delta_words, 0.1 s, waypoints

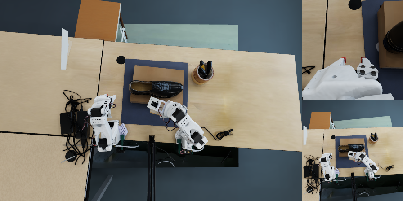R 73 552 34, -16 96 23, 36 -16 92, 53. L -185 552 93, -5 86 51, 99 10 -7, 29. Camera 681, 2 99 13, 100 -2 0

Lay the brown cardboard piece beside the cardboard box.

R left 16 down 26 near 23 tipnear 5 ccw 9 tipright 4 close 12 L up 1 open 1
